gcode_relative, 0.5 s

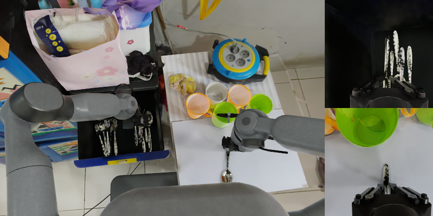R 285 -282 13, 0 -1 -100, -16 -99 1, 13. L 456 40 -157, 0 -24 -97, 0 97 -24, 16. Camera 102 -17 976, 36 -2 -93, -6 -100 0

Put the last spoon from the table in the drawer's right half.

T1 G91 G1 X-0.6 Y3.2 Z30.0 A1.2 B-1.6 C1.0 S0.0
T2 G91 G1 X0.0 Y0.0 Z0.0 A0.0 B0.0 C0.0 S16.8
